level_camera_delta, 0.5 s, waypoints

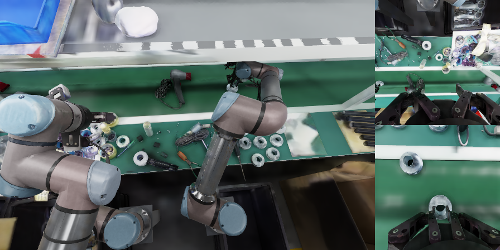R 353 919 724, 0 100 0, -100 0 -9, 32. L -300 561 276, -7 90 44, -100 -3 -9, 87. Camera 968, 4 91 42, 100 -5 0

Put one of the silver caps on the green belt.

R495515508500500499522
